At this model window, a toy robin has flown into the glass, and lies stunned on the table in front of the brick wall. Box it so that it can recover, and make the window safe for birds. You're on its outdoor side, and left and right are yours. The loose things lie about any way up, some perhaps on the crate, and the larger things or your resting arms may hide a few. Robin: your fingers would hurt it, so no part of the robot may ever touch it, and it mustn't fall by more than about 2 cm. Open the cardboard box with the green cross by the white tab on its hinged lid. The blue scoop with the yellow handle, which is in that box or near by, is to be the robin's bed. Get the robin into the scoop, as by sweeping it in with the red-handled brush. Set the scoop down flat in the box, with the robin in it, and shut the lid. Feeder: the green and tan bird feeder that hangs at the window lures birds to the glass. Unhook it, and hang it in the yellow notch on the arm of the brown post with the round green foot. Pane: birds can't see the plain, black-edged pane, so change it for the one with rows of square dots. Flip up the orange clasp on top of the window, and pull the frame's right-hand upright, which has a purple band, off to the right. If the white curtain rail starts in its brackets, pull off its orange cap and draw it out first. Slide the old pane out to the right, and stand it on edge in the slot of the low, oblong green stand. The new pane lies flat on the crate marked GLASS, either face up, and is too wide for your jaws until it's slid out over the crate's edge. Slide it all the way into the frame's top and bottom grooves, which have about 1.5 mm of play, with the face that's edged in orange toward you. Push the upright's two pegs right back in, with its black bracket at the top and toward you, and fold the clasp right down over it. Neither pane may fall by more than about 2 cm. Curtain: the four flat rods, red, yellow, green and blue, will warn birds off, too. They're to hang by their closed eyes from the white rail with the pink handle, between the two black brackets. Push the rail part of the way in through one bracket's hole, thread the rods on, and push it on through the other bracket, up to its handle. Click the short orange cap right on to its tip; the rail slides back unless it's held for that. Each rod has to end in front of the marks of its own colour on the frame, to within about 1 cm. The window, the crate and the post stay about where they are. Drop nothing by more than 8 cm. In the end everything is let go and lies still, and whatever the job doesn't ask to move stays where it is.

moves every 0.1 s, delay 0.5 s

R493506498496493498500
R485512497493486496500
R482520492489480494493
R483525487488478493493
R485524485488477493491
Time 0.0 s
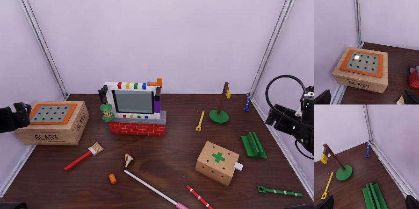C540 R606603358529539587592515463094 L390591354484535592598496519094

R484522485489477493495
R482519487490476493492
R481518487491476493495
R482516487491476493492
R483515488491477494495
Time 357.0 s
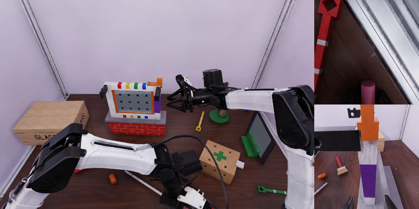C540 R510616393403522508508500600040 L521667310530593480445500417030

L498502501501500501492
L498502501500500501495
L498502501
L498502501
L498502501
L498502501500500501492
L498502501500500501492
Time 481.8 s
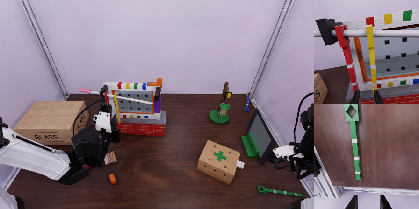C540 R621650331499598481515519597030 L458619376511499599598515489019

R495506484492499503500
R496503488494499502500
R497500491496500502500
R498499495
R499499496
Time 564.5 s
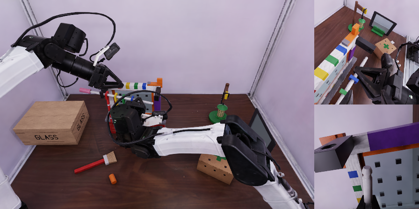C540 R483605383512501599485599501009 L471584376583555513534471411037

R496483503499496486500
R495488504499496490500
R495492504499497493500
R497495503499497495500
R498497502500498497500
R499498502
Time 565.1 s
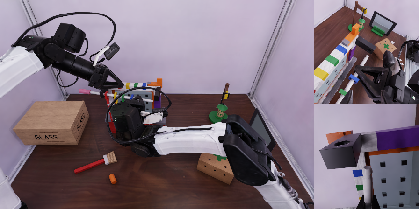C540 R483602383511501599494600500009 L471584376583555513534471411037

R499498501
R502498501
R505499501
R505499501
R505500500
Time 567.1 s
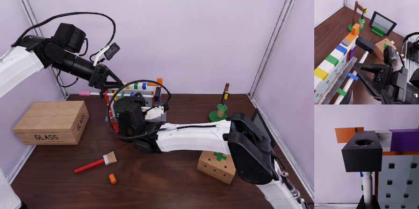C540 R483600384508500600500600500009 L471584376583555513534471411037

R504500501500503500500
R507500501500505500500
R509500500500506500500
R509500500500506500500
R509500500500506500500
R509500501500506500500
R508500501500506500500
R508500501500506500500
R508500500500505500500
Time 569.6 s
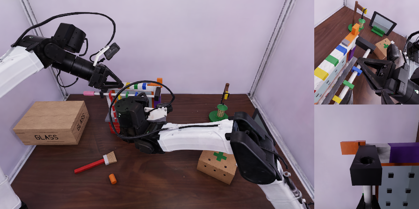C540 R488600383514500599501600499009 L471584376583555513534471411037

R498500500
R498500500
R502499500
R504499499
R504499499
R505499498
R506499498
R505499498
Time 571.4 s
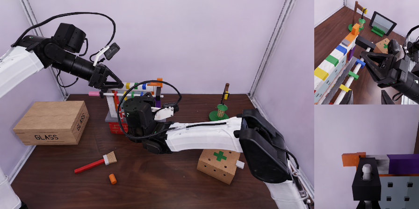C540 R493600383514501599500600499009 L471584376583555513534471411037

R500500497
R500500497
R500500497
R500500498
R500500498
R500500498
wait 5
R500500500500500499519
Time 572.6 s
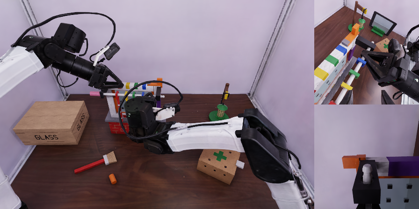C540 R494600383514501599500600499009 L471584376583555513534471411037

R500500500500500499519
R499500500500499499513
R497500500
R497500500
R497500501
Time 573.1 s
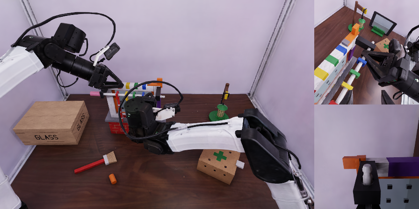C540 R494600383515500599500600499014 L471584376583555513534471411037

R495500486
R493499471
R494498470
R486496466500495499500
R483496468500491496500
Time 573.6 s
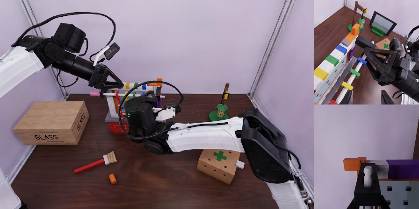C540 R495600383516500599502600499027 L471584376583555513534471411037

R484506471499488489500
R483514472499486484500
R482519475498484481500
R481521477498484480500
R481521478498483479505
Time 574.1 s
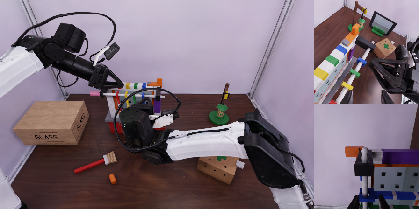C540 R490601373511501599505600499027 L471584376583555513534471411037

R481521477498483479505
R482522476498482478500
R482523475497482478500
R483524475497482477500
R482525475497482476500
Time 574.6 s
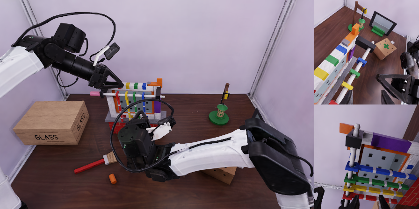C540 R486610364495505600531595497028 L471584376583555513534471411037

R483526475497483476500
R484527474497483475500
R485528474496483475505
R486529474496483475505
R486530474496483475500
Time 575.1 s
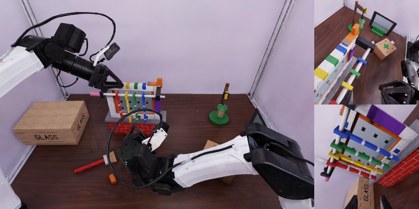C540 R481620356478513597556583502031 L471584376583555513534471411037

R485531474496483474500
R484532474496482474500
R483532474496482474500
R482531474496483475500
R480531474496483475500
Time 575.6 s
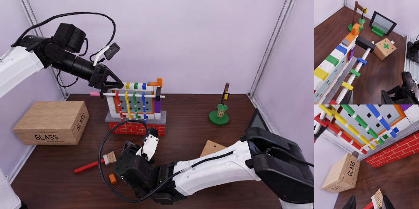C540 R476630347465526590576564511035 L471584376583555513534471411037

R481535473496483474505
R483538473496483474505
R486538474496483474500
R487535475496484475500
R489527481497488481500
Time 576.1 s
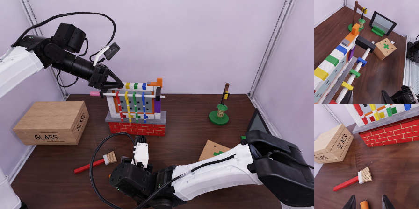C540 R473638340459541582588542523035 L471584376583555513534471411037

R489523483497490484500
R490521485498491486500
R489520486498492488500
R490519486498492489500
R491515489498495493500
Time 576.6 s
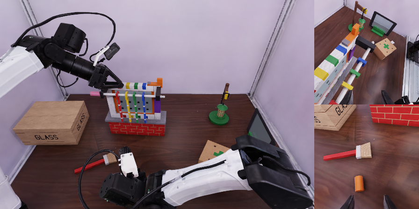C540 R468649331459558570590515541040 L471584376583555513534471411037

R490513492499496494500
R487511494500496495500
R486510495500496495500
R487509497500498497500
R488506500
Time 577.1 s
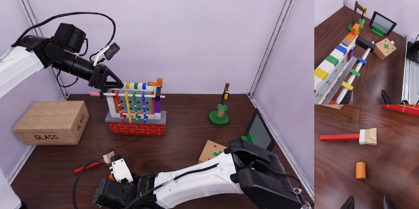C540 R467653327461566565587503548040 L471584376583555513534471411037

R490505500
R491505500
R493506500
R493507500
R493506500
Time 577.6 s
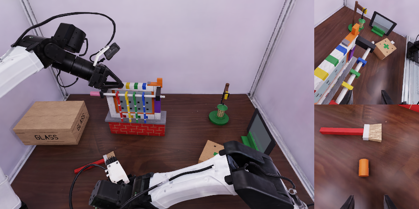C540 R465655327463567564586499551040 L471584376583555513534471411037

R494506500
R496503500
R498500500
R499498500
R499499500
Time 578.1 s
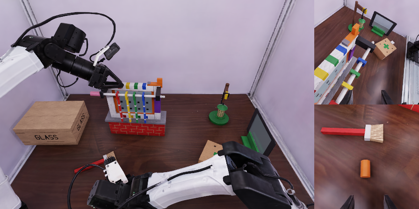C540 R464655327463568563586499552040 L471584376583555513534471411037

hold
R492504512501501503500 L495502503508502503500
R484509524501501506500 L491504506516503506500
R482516528501501505500 L485506506522504509500
R483520530501501504500 L479507506526503511500
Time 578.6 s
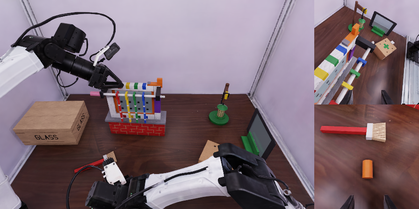C540 R463656327463568563586499552040 L471584376583555513534471411037

R487516523501500502500 L474502505528503511500
R487511512 L473496504530503510500
R488507505501498501500 L474495505530503510500
R489507503501498500500 L476498505529504511500
R492504503 L477499506529504511500
R496503503 L476500506528504511500
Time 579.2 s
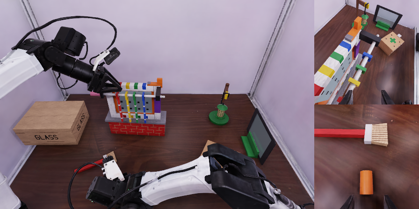C540 R460664334464568564587500550040 L467588377578559519531489406037

R499502502 L476501506528504511500
R499502503 L476499506528503511500
R499502502 L476498505529504511500
R499502503 L477498505529504511500
R500502502 L476497505529504511500
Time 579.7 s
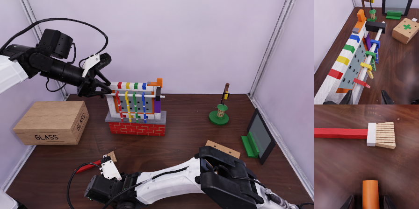C540 R457666335463567564586500551040 L459589377573560532525520405037

R500502502 L477498506528504511500
R500502502500500500493 L478498505528504511500
R500502502500500501493 L478498505528504511500
R500502502500500501487 L478498504528504511500
R501501502500500500491 L478497504528503511500
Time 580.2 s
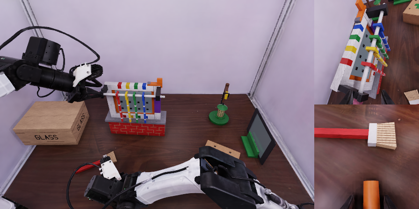C540 R457666335463567564586499551040 L451591377569557545516548414037

R502502501500500500487 L480498503527504510500
R502502499500500499492 L481500501525505509500
R502502499500500499477 L483501501520503508500
R502502498500500499481 L485502501516503506500
R502502498500500499482 L489501501511502504500
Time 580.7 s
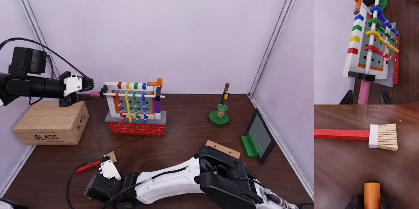C540 R456666336462567564586500552026 L443593377566550556505571430037

R502502499500500499482 L491502501507501503500
R502502499 L495501500505501501500
R502502499 L498500499504501501500
R507493498499500497490 L499500498503501500500
R511485497499500495490 L499499499
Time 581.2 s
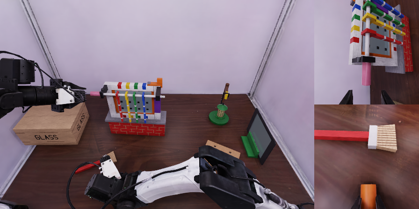C540 R456666336462567564586500551019 L436595377563544564497584446037

R513482497499500494490
R511477497499500495490
R507473498
R502470498500500500490
R499467499
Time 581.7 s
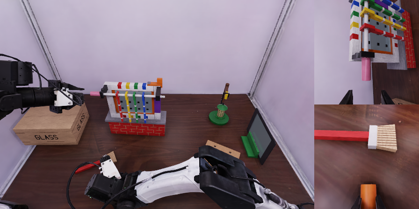C540 R456666336462567564586500551019 L435595378563543564495585448037

R496465499500500503490
R494462500500500505490
R491460500501500506490
R488458500501500508490
R488458500501500508490
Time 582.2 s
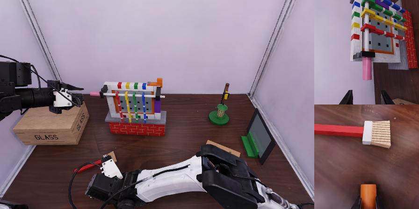C540 R459666336466570563586495551019 L435595377564542565495586450037

R488459501501500508490
R490461501501500508490
R490461500501500508490
R490462500501500508490
R490462500501500508490
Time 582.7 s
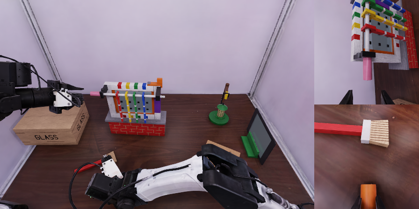C540 R459665336467570563586494551019 L435595377564541565495586450037

R491464501501500507490
R493472500500500506490
R497487500
R501503499
R503512499
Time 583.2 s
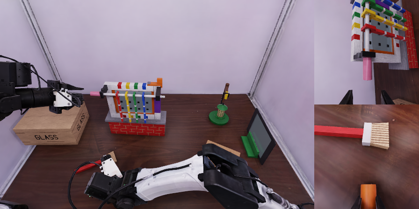C540 R459663336466570563586495551019 L435595377564541565495586450037

R502512499
R502511500
R501511500
R501510500
R501510500
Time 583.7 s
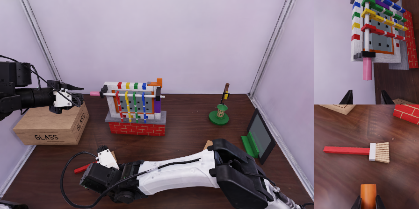C540 R456652336461566564586501551019 L435595377564541565495586450037

R501510500
R501509500
R501507500
R501504500
hold
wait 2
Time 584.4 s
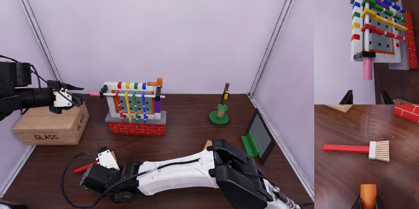C540 R456654336462567563586500552019 L435595377564541565495586450037

R504494505506495498490 L508505511500498500500
R508488510512489495490 L515510523500496499500
R519479516516486493490 L520514526500497499500
R524459523518486494490 L521515524499498499500
R517442525516489500490 L516508518
R515433527516489503490 L511499514503498499500
R518439525517488501490 L509496512504499499500
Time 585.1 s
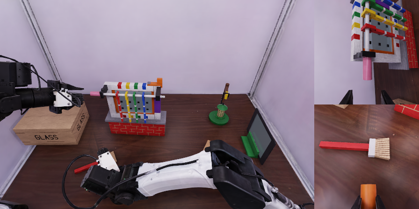C540 R458658336463568563584495555019 L436596379563542565495586449037

R522453521515489498490 L508495511504499499500
R524457521515489496490 L509495510504500499500
R524455521515488496490 L510496509503500499500
R522457518514488496490 L509496507503501499500
R524454519515487497490 L507495506
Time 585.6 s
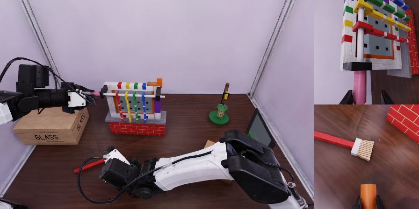C540 R469650342460562567573478564019 L441602384563544564495585447037

R524453520515486497490 L506493505
R523459517514487497490 L506493505
R523457518515487497490 L506493504
R523457518515486496490 L505493504
R521462515514487496490 L502493503
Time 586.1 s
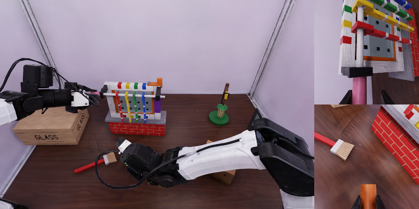C540 R479643348458558570563463568019 L442603386563544564495585447037

R523460517515486496490 L500494503
R524459516516485497490 L500495502
R521464513514486497490 L500495502
R522460515515486497490 L500497501
R520457516517486497490
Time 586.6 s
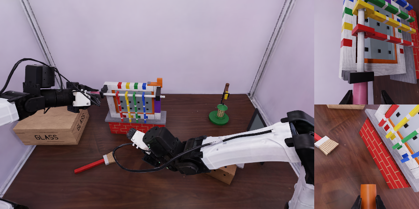C540 R492632356454553571548448570019 L444603387564543564495586448037

R517464512515487498490
R518462514517487498490 L500502499499500501463
R517461514519486497490 L500502499499500501463
R517461515522485496490 L500502499499500501480
R517459516524485496490 L500501499500500501484
